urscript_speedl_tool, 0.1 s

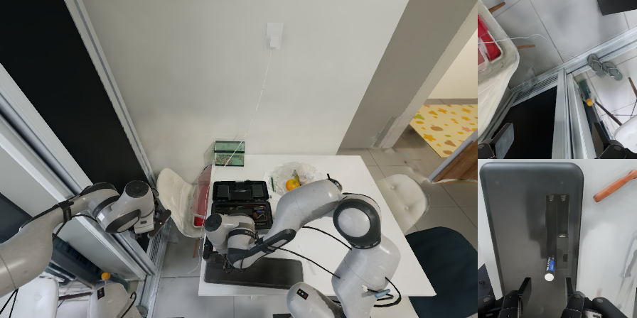R -3 1061 365, 21 98 -2, 7 1 100, 45. L -393 929 456, -21 97 10, -43 0 -90, 89. Camera 1146, 1 73 69, 100 -2 0

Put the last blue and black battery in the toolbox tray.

speedl(in_tool([0.012, -0.001, 0.030, 0.00, -0.01, 0.03]), a=5) # right
rq_move(147) # right
speedl(in_tool([0.000, 0.000, 0.000, 0.00, 0.00, 0.00]), a=5) # left
rq_move(0) # left
